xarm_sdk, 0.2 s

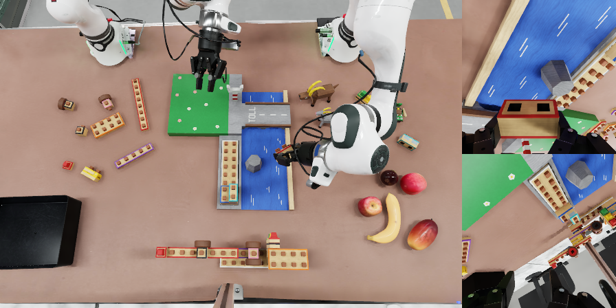R 343 -64 258, 81 -16 -57, 44 80 40, 46. L 530 201 139, -34 -49 -80, 54 -80 25, 64. Camera 855 34 1047, -33 -1 -94, 0 100 -2
right.set_servo_cartesian([342.9, -64.5, 258.4, 144.6, 46.1, 124.3])
right.set_gripper_position(438)
left.set_servo_cartesian([530.0, 201.2, 139.2, 162.5, 32.8, 24.5])
left.set_gripper_position(610)

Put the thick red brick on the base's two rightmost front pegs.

right.set_servo_cartesian([336.2, -23.6, 273.9, 135.7, 49.9, 120.0])
right.set_gripper_position(440)
left.set_servo_cartesian([512.8, 172.8, 164.3, 152.2, 35.3, 14.9])
left.set_gripper_position(227)
